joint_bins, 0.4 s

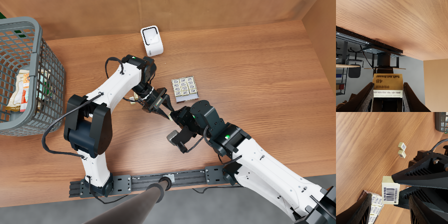R joints 37 54 32 -21 -10 -99, 219 -49 157, 49 58 -65, 41 50 76, 41. L joints -27 118 91 -80 52 -71, 237 -26 152, -53 -62 -58, 77 -64 -1, 31. Camera 20 -10 824, 32 -2 -95, -9 -100 -1

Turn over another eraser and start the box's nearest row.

130 137 126 139 130 129 103 128 128 128 128 128 128 60
